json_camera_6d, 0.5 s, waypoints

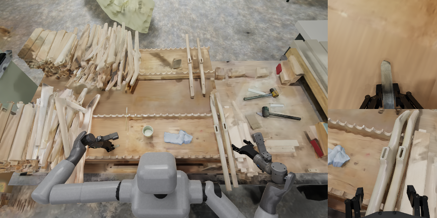R 432 200 972, -27 -32 91, 94 -29 17, 72. L -371 278 1237, 36 35 86, 41 77 -49, 18. Camera 1207, -2 -52 -85
{"right": {"position": [0.432, 0.200, 0.972], "rotation": [-0.210, -0.900, -0.383, 0.940, -0.293, 0.172], "gripper": 0.072}, "left": {"position": [-0.371, 0.278, 1.237], "rotation": [0.839, -0.527, -0.134, 0.408, 0.773, -0.485], "gripper": 0.018}}

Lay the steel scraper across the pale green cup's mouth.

{"right": {"position": [0.432, 0.200, 0.972], "rotation": [-0.210, -0.900, -0.383, 0.940, -0.293, 0.172], "gripper": 0.072}, "left": {"position": [-0.372, 0.269, 1.222], "rotation": [0.839, -0.527, -0.134, 0.408, 0.773, -0.485], "gripper": 0.005}}
